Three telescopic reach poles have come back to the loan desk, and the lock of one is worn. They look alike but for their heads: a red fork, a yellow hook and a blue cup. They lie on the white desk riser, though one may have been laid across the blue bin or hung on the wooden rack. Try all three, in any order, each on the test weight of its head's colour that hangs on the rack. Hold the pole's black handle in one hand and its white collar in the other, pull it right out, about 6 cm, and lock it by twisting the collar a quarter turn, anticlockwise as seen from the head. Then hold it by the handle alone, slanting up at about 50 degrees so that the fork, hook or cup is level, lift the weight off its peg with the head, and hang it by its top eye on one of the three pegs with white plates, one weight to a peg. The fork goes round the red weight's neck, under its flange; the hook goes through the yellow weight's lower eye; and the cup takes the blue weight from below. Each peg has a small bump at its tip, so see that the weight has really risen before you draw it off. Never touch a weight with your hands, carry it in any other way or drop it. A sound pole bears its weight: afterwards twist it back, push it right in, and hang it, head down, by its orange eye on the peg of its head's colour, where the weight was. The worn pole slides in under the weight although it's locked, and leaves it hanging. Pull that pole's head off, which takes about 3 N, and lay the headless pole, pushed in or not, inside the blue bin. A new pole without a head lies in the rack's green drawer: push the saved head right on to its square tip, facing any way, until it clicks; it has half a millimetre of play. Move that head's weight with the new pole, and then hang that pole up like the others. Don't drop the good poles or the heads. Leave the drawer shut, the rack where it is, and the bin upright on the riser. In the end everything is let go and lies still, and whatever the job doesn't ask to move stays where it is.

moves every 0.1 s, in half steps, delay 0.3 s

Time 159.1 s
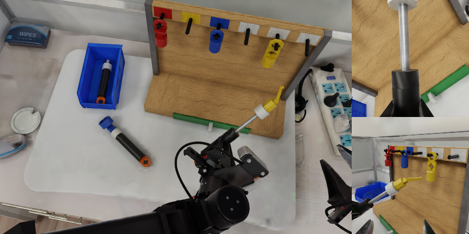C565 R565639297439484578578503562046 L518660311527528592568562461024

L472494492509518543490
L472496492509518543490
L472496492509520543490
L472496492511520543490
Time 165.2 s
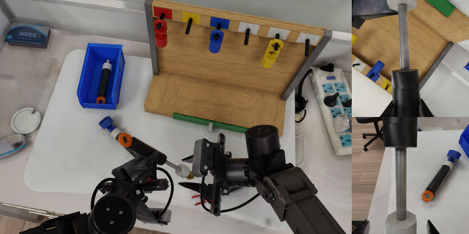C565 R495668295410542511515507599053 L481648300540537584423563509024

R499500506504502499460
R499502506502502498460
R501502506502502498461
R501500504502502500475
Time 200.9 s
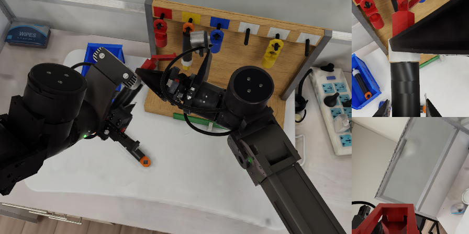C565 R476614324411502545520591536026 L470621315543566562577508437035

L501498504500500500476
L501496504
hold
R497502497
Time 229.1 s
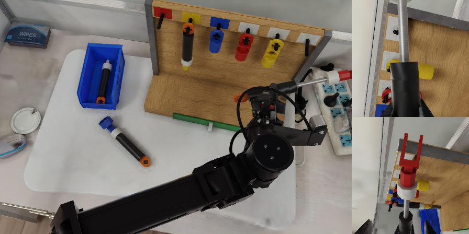C565 R572625317466511593522598496048 L541633329533510594521596482024

R507492505493506514500 L509484502509504514490
R505494503497504507500 L505486503505502505490
R505496503 L504488501
R504494501 L502488502
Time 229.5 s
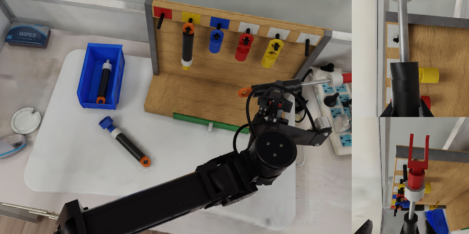C565 R574624318468513594512599490048 L543632330534509594509599487024

R502494500 L502490500
R500494500 L500490500
R500494500 L500490500
R500494500 L500490500
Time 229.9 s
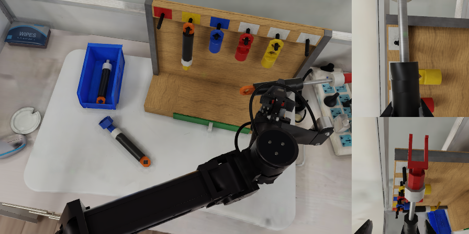C565 R574624319469514594510599489048 L544631331534509594507599488024

R500496500 L500492500
L500496500
L500496500
hold
hold
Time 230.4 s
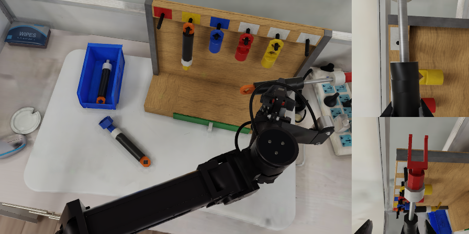C565 R574623319469513594510599489048 L544631331534508594507599489024

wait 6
R495510515
R493518532498502502500
R491522543
R490516541501502504500
R495506526
R494500522
R493498524
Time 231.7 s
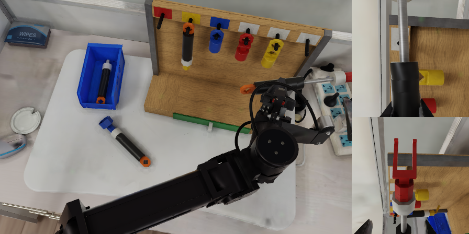C565 R573627325470515594509599487048 L544630331535508593508599489024

R491502524
R494502520
R495500517
R493498516
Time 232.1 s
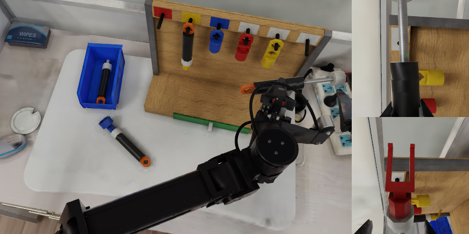C565 R572628329470514594508599488048 L544630331535508593508599489024

R493500516
R495498513
R498500509500500500500
R499502504
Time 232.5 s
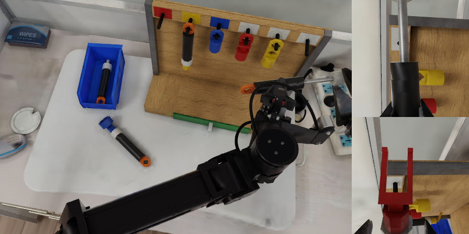C565 R571629332470514594508599488048 L544630331535508593508599489024

R498502502498500500460
R498502502498500500460
R498502500500500500466
R498502500500500500475
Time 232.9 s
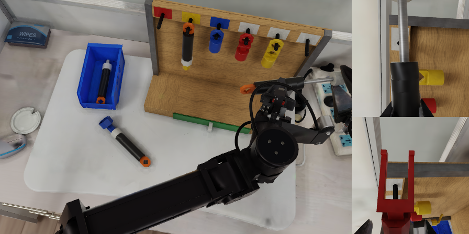C565 R571629334470514594508599487041 L544630331535508593508599489024

R498502500500500500475
R500502500500500500475
hold
hold
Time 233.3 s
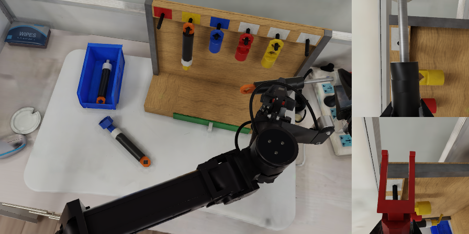C565 R571629334470515594508599487026 L544630331535508593508599489024

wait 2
R500504500494500499490 L500500498515498501490
R500506498487500499490 L500498498531498502490
R500506498485500499490 L500494500541496502490
R500500498485500499490 L500488498543494501490
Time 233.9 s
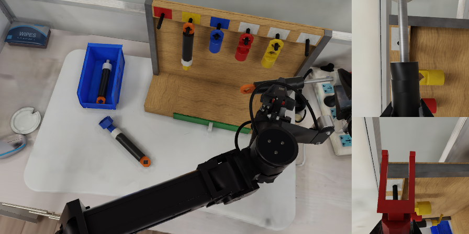C565 R571629334471515594508599487026 L544631331535507594508599490024

R500502498485500499490 L498490500543494501490
R500510498482500502490 L498494500543494501490
R498510498482500502490 L498494500543494501490
R497508497482500502490 L496494499541494502490
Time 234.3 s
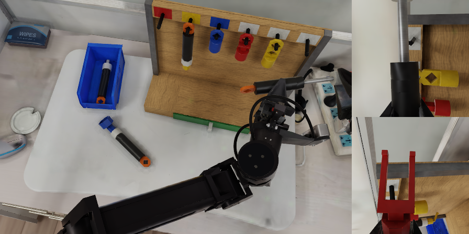C565 R571629334471521593509598481026 L544630331533488594507599511024

R497508495482500502490 L495494497543496501490
R497506495482500504490 L495492497543496501490
R497506497484500503490 L498492498543496499490
R495506495484500503490 L496492499543494499490
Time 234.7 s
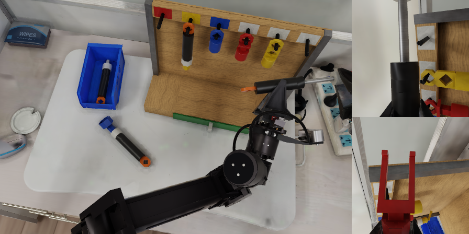C565 R571630334472531591510595471026 L544630331531461587504592539024

R493508495482500504490 L495494497543494499490
R492508493480500504490 L495494495541496502490
R492508493480500504490 L495496495541496502490
R494508493482498504490 L497496495543496501490
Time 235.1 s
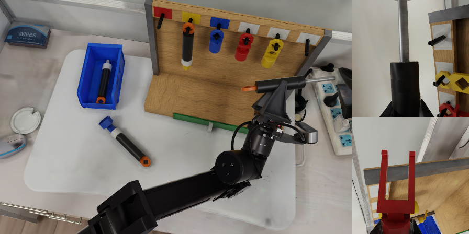C565 R572630334474538589511592464026 L545630331530440574502578563024

R494510493482498504490 L497496495543496501490
R494510493482498504490 L499498494541496502490
R471508490487500505490 L499498496525496501490
R450508488493500504490 L499500496510498500490
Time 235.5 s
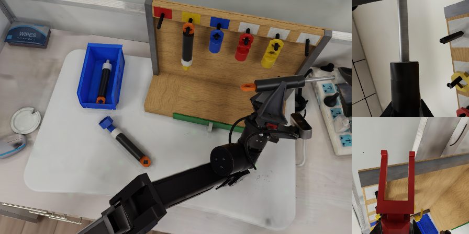C565 R572630334475546585511589455026 L544629331529423556499559581024

R459506488495500505490 L501498496
R465508487495500505490 L503500495
R463510489493500508490 L505502497
R461510490493500506490 L505502497
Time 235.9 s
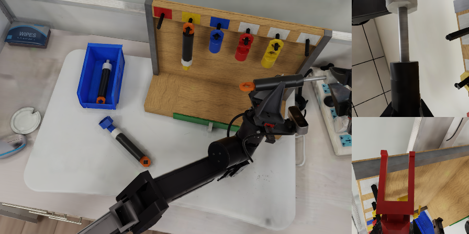C565 R567630334475549584512587452026 L544629331528416546498547588024

R476510491493500506490 L505502497
R480510492493500506490 L505502497
R478510492495500505490 L505502497
R476510493495500505490 L505502497
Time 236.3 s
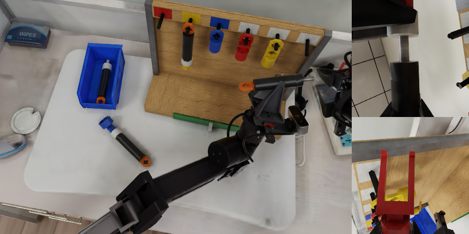C565 R561630334475549584512587452026 L544628331527415546498547588024

R478508494495500505490 L505500495
R480508494495500505490 L503500495
R480508494495500505490 L505500495
R483506495495500505490 L505500495
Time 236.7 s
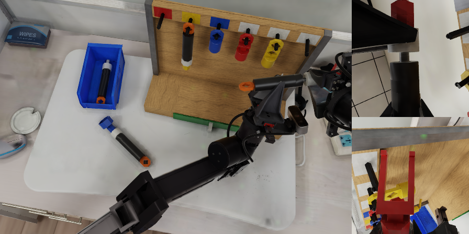C565 R558631334475549583511587452026 L544629331527415546498547588024

R487504495495500505490 L505498495
R489506494495500505490 L505500495
R488506492495498505490 L505500495
R488506492495498505490 L505500495
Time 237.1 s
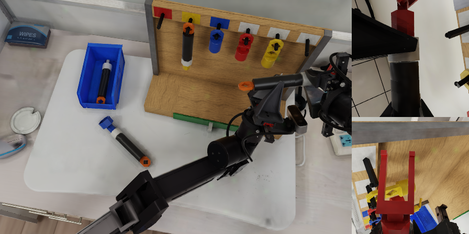C565 R556631334476550583511587452026 L543629331527415546498547588024

R489506494495498505490 L505500495
R489506494495498505490 L505500495
R489504494497498505490 L505500495
R489504494 L505500497
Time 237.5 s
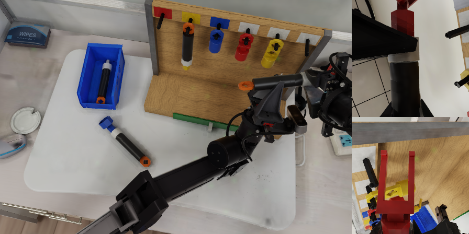C565 R556631334476550583511587451026 L543629331527415545498547588024

R489504496 L505500497
R489504498 L506500499
R491504498 L506502499
R491504498 L506502499
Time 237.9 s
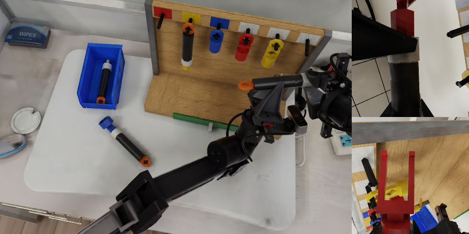C565 R556631333477550583509586451026 L543629331527415545498546589024

R489504498498494500524 L504500499
R489502498498494500524 L506502499
R494502499500496500519 L502502502
R522490510507506494500 L481504526489494494490
R524488509507508494500 L473504536489492494490
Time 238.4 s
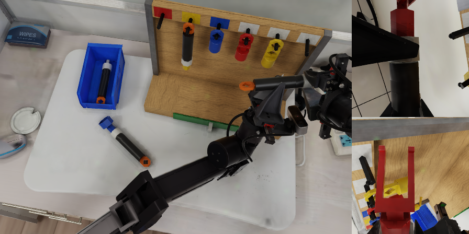C565 R553632332473552581508585449038 L545628329530414542499544590024

R515490505505504495500 L479500525492494493490
R509492502 L486492509497498495490
R510480478 L495492495
R514468452 L499498494
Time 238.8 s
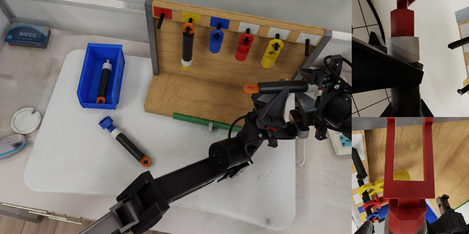C565 R553633332472552581508585448049 L545630330531416544497545589024

R515470446 L494500491491490506490
R511480455 L491500488483478516490
R502500471505490493500 L484496483481472518490
R495508477513480485500 L482494481482472520490
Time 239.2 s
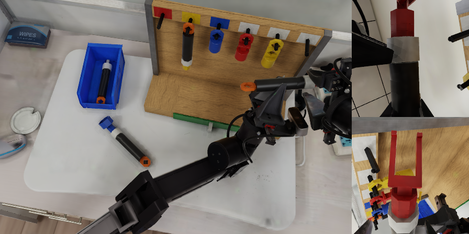C565 R556628328474550583509587451049 L544629330530416546497547588024

R491506486522476479500 L479502488481472525490
R488504492526476476500 L480506492479472527490
R485504495528476476500 L480506494480474529490
R483504495528476476500 L481508496478474531490
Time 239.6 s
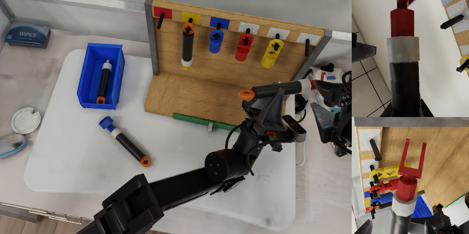C565 R556627322472547583517588456049 L542629327531427560478556580024

R481504496530478475500 L477510499478476533490
R481504496530480475500 L476512501478478533490
R479504496530480475500 L472516504480480533490
R475504497530480475500 L471518506479480535490
